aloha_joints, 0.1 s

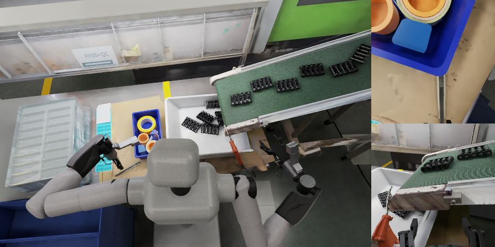R joints -48 16 71 -121 39 20 66, 263 -426 274, 90 36 -24, 37 -93 0, 70. L joints -103 100 126 -128 -12 58 -62, 219 354 80, -6 -3 -100, -86 -51 7, 30. Camera -179 -27 1287, 48 1 -88, -2 -100 -2
[-1.798, 1.740, 2.193, -2.238, -0.216, 1.009, -1.082, 0.42, -0.835, 0.284, 1.234, -2.107, 0.684, 0.356, 1.153, 1.00]

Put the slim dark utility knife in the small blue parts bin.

[-1.803, 1.721, 2.222, -2.254, -0.267, 1.036, -1.002, 0.55, -0.835, 0.284, 1.234, -2.107, 0.684, 0.356, 1.153, 1.00]
